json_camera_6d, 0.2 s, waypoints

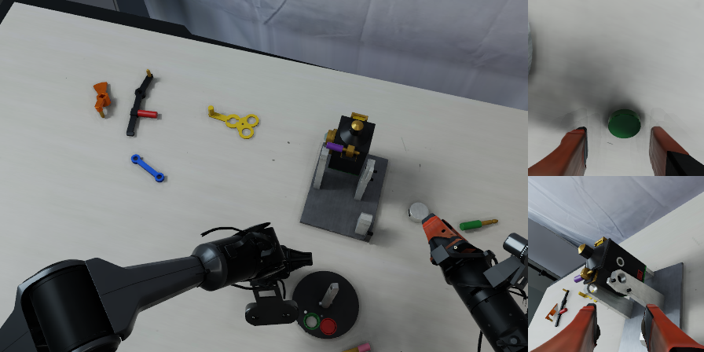R 259 76 753, -32 -71 63, 66 31 69, 32. L -5 159 886, 0 25 97, -100 6 -2, 42. Camera 895, 0 -42 -91
{"right": {"position": [0.259, 0.076, 0.753], "rotation": [0.682, -0.630, -0.371, 0.658, 0.309, 0.686], "gripper": 0.032}, "left": {"position": [-0.005, 0.159, 0.886], "rotation": [0.068, 0.966, -0.250, -0.998, 0.065, -0.021], "gripper": 0.042}}

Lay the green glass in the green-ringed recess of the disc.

{"right": {"position": [0.259, 0.076, 0.752], "rotation": [0.683, -0.630, -0.371, 0.658, 0.309, 0.686], "gripper": 0.032}, "left": {"position": [-0.008, 0.164, 0.894], "rotation": [0.065, 0.964, -0.257, -0.998, 0.057, -0.039], "gripper": 0.043}}
